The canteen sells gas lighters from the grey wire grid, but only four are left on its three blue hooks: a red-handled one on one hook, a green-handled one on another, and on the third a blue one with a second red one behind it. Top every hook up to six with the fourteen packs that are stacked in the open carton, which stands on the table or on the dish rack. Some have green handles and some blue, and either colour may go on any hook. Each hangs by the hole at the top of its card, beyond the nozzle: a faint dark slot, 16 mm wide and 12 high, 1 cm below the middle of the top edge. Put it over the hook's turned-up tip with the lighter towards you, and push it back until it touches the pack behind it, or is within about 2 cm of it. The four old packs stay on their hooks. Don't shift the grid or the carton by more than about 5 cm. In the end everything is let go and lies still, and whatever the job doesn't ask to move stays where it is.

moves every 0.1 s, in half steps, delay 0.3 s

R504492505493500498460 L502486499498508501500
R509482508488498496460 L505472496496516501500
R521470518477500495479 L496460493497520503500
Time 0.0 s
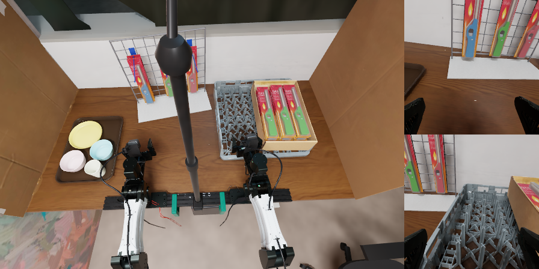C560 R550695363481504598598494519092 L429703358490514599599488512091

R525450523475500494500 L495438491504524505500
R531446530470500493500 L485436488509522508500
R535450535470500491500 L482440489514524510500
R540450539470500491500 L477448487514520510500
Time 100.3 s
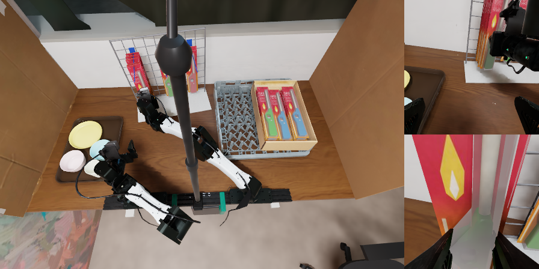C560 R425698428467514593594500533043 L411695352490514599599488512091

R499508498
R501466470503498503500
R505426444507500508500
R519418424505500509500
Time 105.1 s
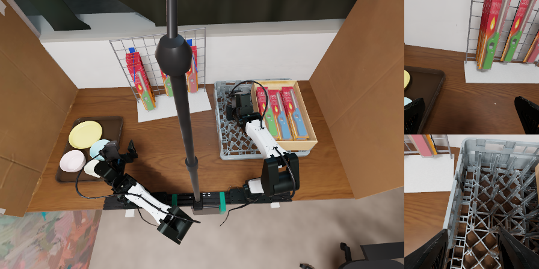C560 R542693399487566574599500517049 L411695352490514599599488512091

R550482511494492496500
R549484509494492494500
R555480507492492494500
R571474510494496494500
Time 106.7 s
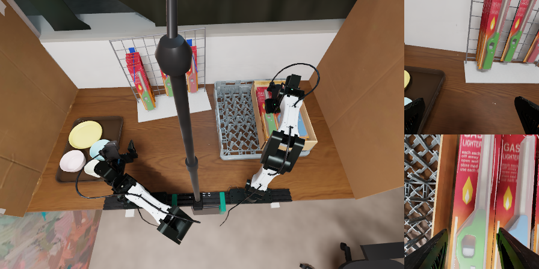C560 R589692398498588547600498509049 L411695352490514599599488512091

R570494508488498489500
R570496506488498489500
R569496505487498492500
R573498505487500492500
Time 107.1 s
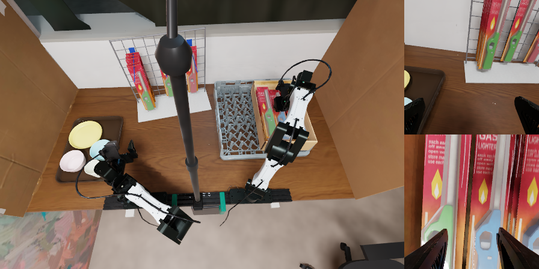C560 R600693398499592538600498508049 L411695352490514599599488512091

R561500505489498491500
R549500507492498494500
R540496508492498496500
R537496504495500497500
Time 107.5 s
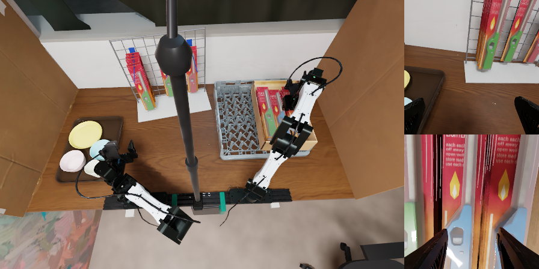C560 R611694398501596529600497507049 L411695352490514599599488512091

R532498506495500497500
R525498504
R519498506
R518500503497498499500
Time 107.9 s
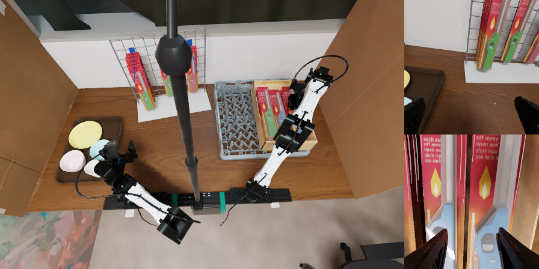C560 R617694399501597524600498505049 L411695352490514599599488512091

R517502501494500500500
R520506502494500500500
R518506503
R511500503
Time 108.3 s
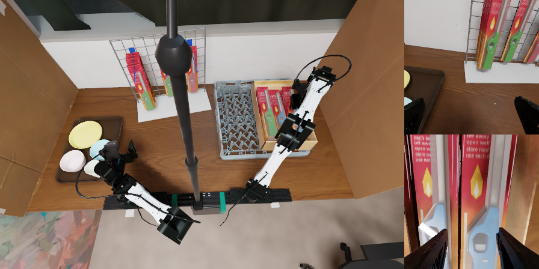C560 R620694399500598522600499505049 L411695352490514599599488512091

R507496502
R505494503
R505496503
R504498501
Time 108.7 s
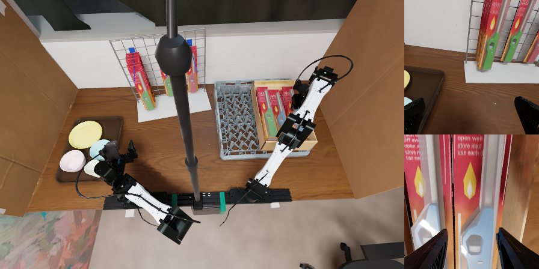C560 R622696399499598519600500504049 L411695352490514599599488512091

hold
hold
hold
R508510491497506503505
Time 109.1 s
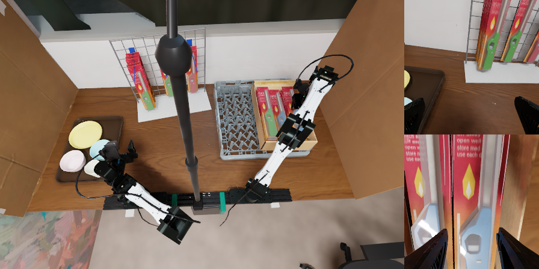C560 R622695399500598520600499504049 L411695352490514599599488512091

R515520482493510504505
R511520484493510504500
R504516488495506504500
R496514495495504504500
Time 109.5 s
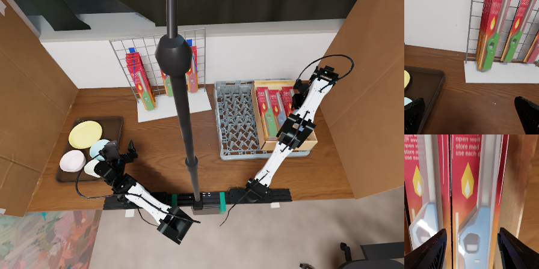C560 R623695399500598519600499504053 L411695352490514599599488512091

R494512496495504504500
R494512496495504504500
R494510496497504503500
R495508497
R495506497
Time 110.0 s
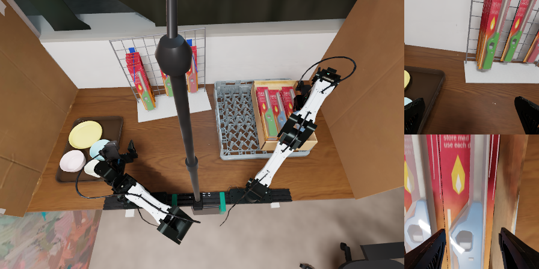C560 R625696397500598518600499502054 L411695352490514599599488512091

R499496503506502498500
R499490504511500494500
R496490501509500495500
R496482501511500494500
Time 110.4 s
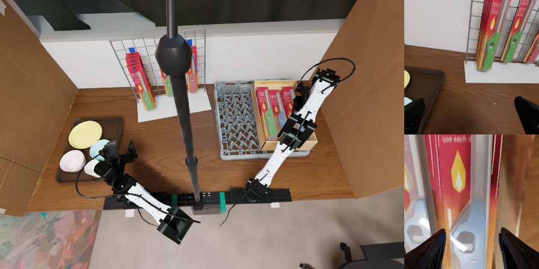C560 R625698397499599516600501501054 L411695352490514599599488512091

R498480501509500495500
R498484501507498496500
R495496497502498499500
R494506496497498503500
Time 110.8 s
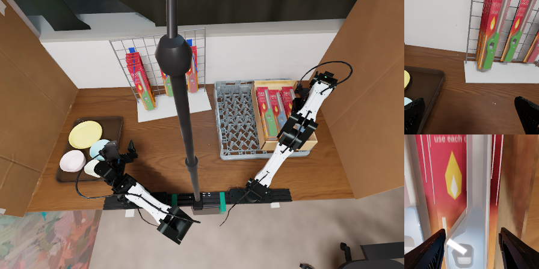C560 R625702397500598518600500500054 L411695352490514599599488512091

R494500496499498503489
R497496499500498500489
R498496501502498499494
hold
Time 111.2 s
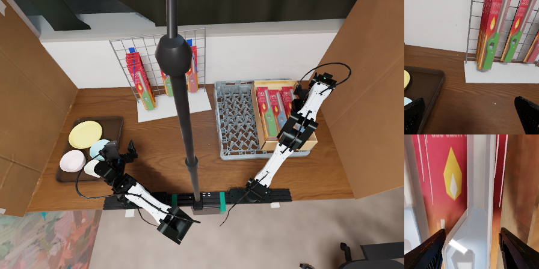C560 R625703397499599517600501500051 L411695352490514599599488512091

hold
hold
R498496501502498499460
R498496501500498500460
R500498500500500500465
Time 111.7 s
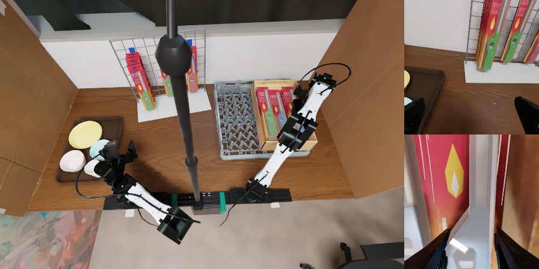C560 R624704397499599516600501500044 L411695352490514599599488512091

R500498500500500500465
R500498500500500500465
R504484507
R508472512502500499490
R511430515514500491490
R506402511522500484490
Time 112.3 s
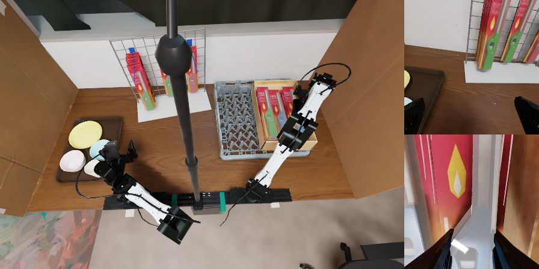C560 R624703396499599516600501500036 L411695352490514599599488512091

R475400513524498490490
R449396517525496494490
R427404514525498498490
R410418515524498503490
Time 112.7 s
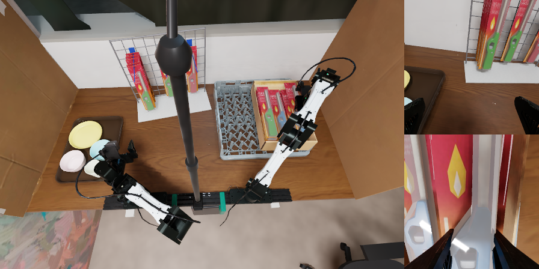C560 R624696397501598519600499500036 L411695352490514599599488512091

R410438507521502506490
R412456502517504507490
R411466498515504508490
R406466497515504508490
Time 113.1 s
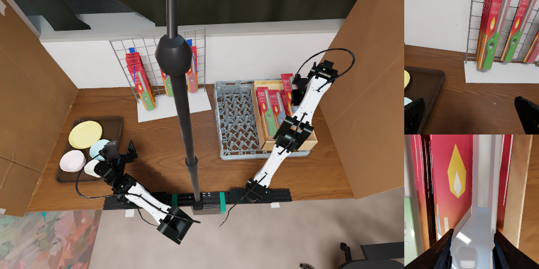C560 R614684398502596528600497503036 L411695352490514599599488512091

R430468498513504506490
R431472495515506506490
R427480495516506505490
R410480490516504505490
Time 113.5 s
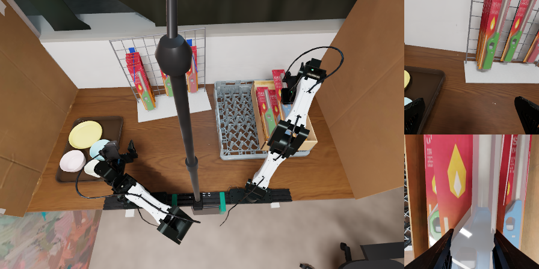C560 R600680397500594533600499503036 L411695352490514599599488512091

R434478492512504504490
R438480491514508504490
R434488492517510501490
R422490488517508501490
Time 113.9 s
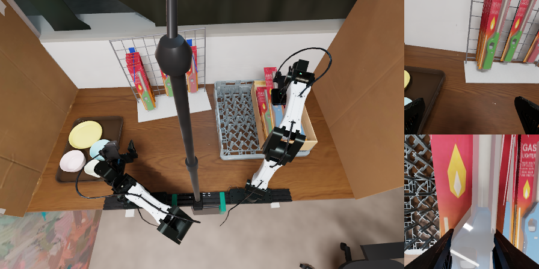C560 R588678396499592539600500503036 L411695352490514599599488512091

R417486485522510501490
R421488484523512501490
R422492482522512501490
R425496483523514501490
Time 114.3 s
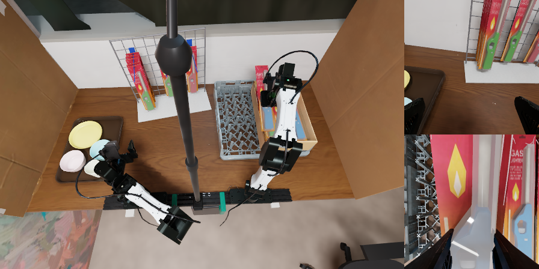C560 R576677395498588547600500503036 L411695352490514599599488512091

R426498487527514499490
R430500485527516499490
R432500485527516499490
R434500486530516501490
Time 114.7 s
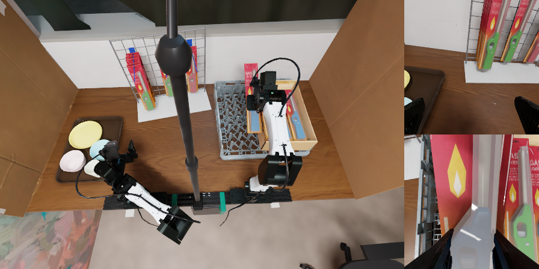C560 R561677393498581559600499503036 L411695352490514599599488512091

R435500488530516501490
R437502487532516500490
R437502489532516500490
R439502489532516500490
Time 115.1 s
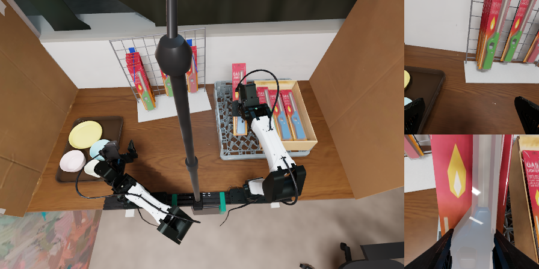C560 R545679391498570571600499503036 L411695352490514599599488512091

R468496494523516499490
R470502497520516497490
R458504501525514498490
R438514497524508496490
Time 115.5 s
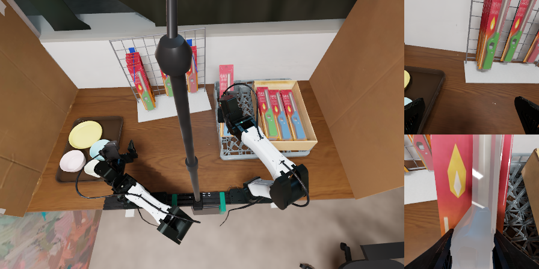C560 R531681389498558581600498504036 L411695352490514599599488512091

R458522499515510495490
R458520501517510494490
R446514503522508497490
R432516499523504494490
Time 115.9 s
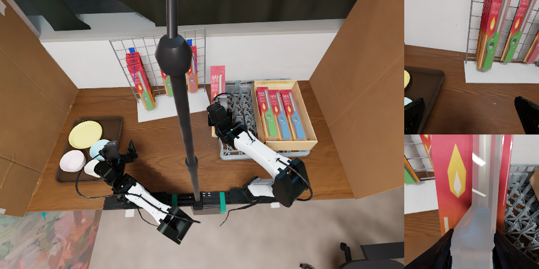C560 R521682388498548588600498504036 L411695352490514599599488512091

R453518499516506492490
R454518502516504491490
R445516506518502492490
R430522504520498489490
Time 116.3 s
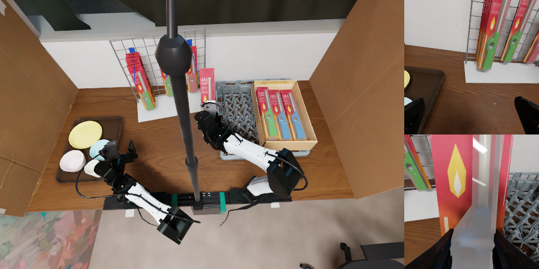C560 R509685388496538592600498505036 L411695352490514599599488512091

R452524501514500485490
R453514505515500489490
R442498511519500494490
R426496512522498497490
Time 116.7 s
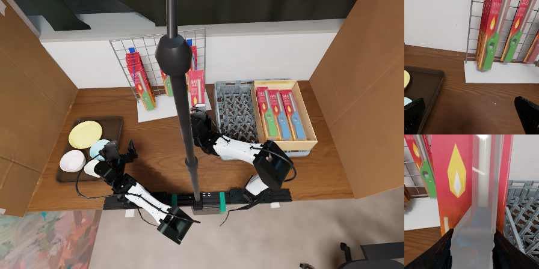C560 R497687389493528596600498507036 L411695352490514599599488512091

R442496511515498495490
R439492512518498496490
R427488516522496501490
R418496514523494499490
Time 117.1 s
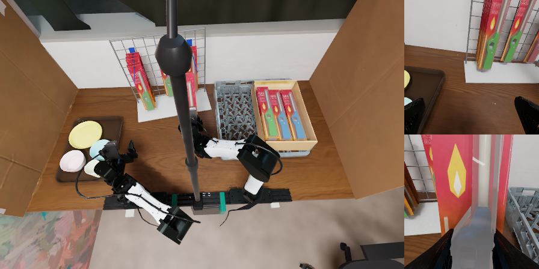C560 R488690390491519598599496510036 L411695352490514599599488512091

R416508513520492496490
R412508514522490495490
R406504514522488497490
R423502509518490496490
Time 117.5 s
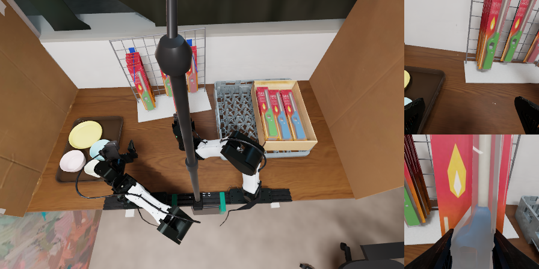C560 R477691392486508599599497514036 L411695352490514599599488512091

R421504509518490498490
R411500511520490504490
R398506511522488503490
R422506505515490499490
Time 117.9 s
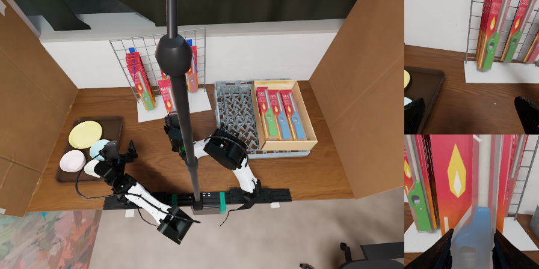C560 R466694394483498598598496517036 L411695352490514599599488512091

R423504502513490500490
R415496505515492506490
R404498504515492508490
R428504499511494503490
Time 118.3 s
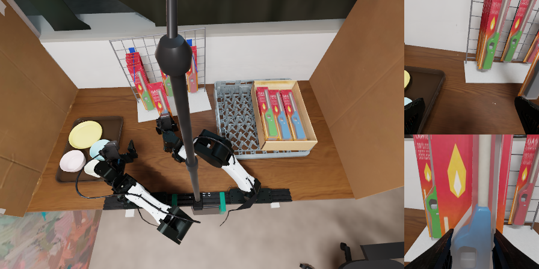C560 R455697396479489597598496521036 L411695352490514599599488512091

R440504497507496502490
R448498501506498504490
R448498501504500505490
R453506499
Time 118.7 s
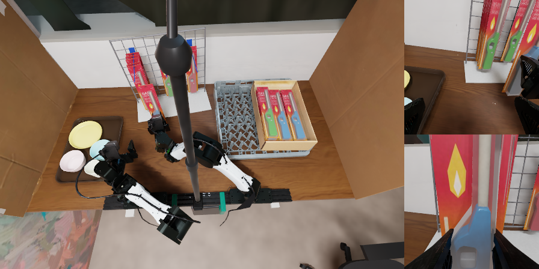C560 R443699397477483596597497523036 L411695352490514599599488512091

R460508499
R470504499
R470494504501504504490
R465484509501504504490
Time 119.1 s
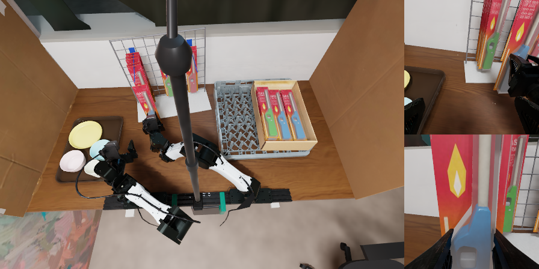C560 R437699397476482595597498524036 L411695352490514599599488512091

R470484506
R481490500
R489498497
R489502497
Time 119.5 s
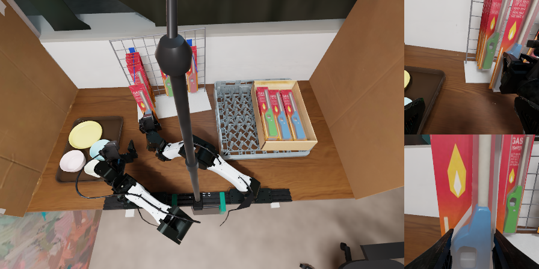C560 R433698399478482596597498522036 L411695352490514599599488512091

R489502497
R487502498
R491502497
R492500496
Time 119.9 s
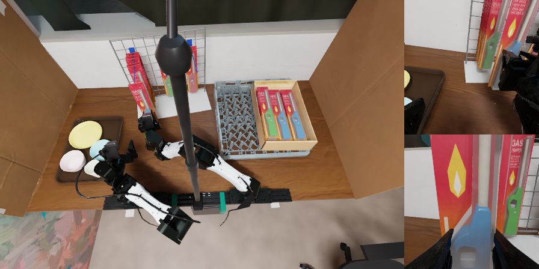C560 R432697399478482596598499522036 L411695352490514599599488512091

R497498499
hold
hold
hold
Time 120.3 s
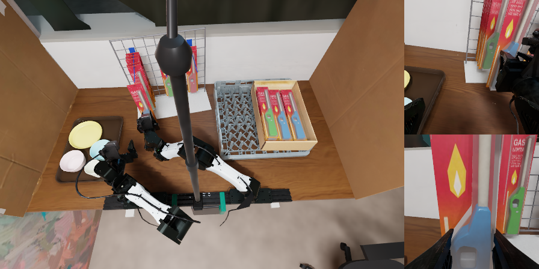C560 R431698399478481596598499522036 L411695352490514599599488512091

R499496509
R498496513
R497494518
R499496517
R500498519
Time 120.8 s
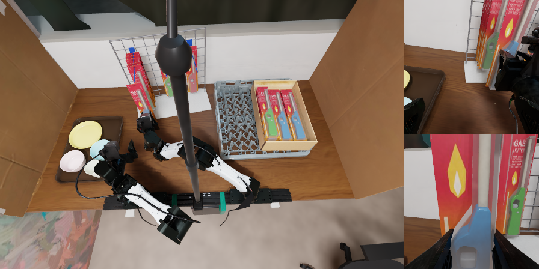C560 R431698399478481596598499522036 L411695352490514599599488512091

R501498523501500502490
R504498526
R505498522
R505498515
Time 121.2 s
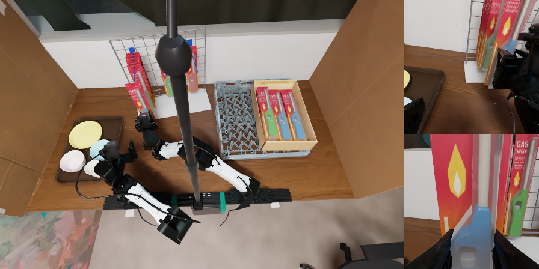C560 R429697399478481596598499522036 L411695352490514599599488512091

R502500512
R501500510
R501500510
R501500510
